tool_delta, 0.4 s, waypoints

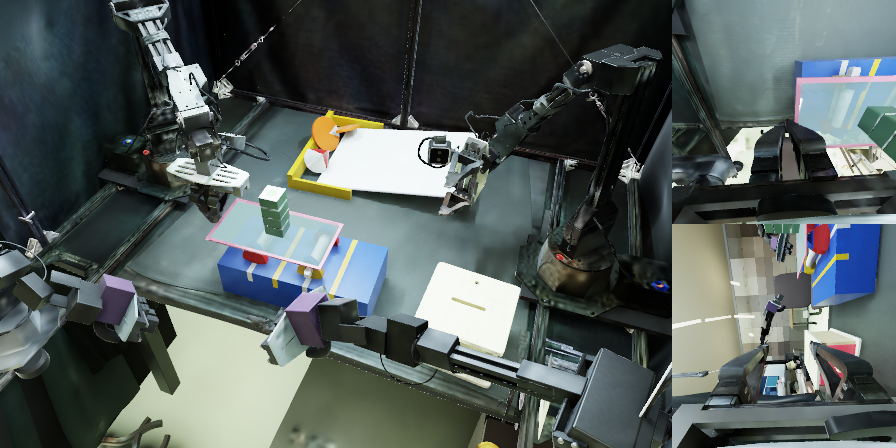R 205 615 725, -66 1 -75, 1 100 0, 62. L -239 661 722, 0 100 -1, 95 -1 -32, 0. Camera 800, 0 68 73, 100 0 0

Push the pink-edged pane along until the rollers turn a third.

R500500500500500500501 L502521499500500500500
